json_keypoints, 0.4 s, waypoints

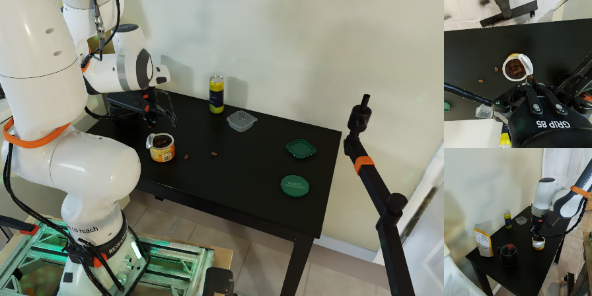R 448 57 114, 11 -2 -99, 27 96 1, 12. Camera -369 -355 792, 73 15 -66, 21 -98 1
{"arm": {"points": [434.2, 59.4, 233.4, 443.2, 41.4, 114.0, 451.9, 72.3, 114.3]}}

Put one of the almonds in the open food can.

{"arm": {"points": [428.1, 22.5, 193.1, 423.3, 12.5, 73.2, 430.3, 31.2, 73.0]}}
